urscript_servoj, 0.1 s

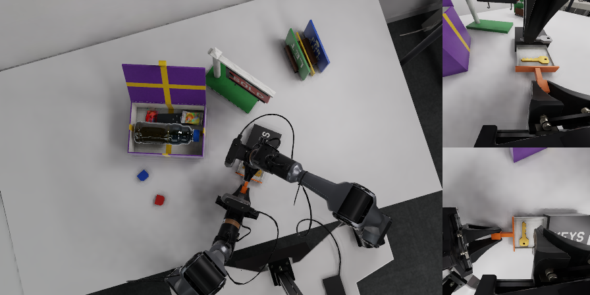R joints 43 112 -84 2 56 -10, 303 -2 63, 8 11 -99, 78 -62 -1, 9. L joints -64 104 -17 -29 -50 5, 216 42 18, 65 -50 -57, -61 -79 -1, 18. Camera 223 105 1470, 10 -2 -99, -27 -96 -1
servoj([0.7428, 1.9601, -1.4739, 0.0414, 0.9785, -0.1674]) # right
rq_move(232) # right
servoj([-1.1217, 1.8120, -0.2904, -0.5049, -0.8680, 0.0786]) # left
rq_move(209) # left

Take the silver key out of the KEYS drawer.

servoj([0.6910, 1.9736, -1.4960, 0.0471, 0.9905, -0.2170]) # right
rq_move(255) # right
rq_move(240) # left
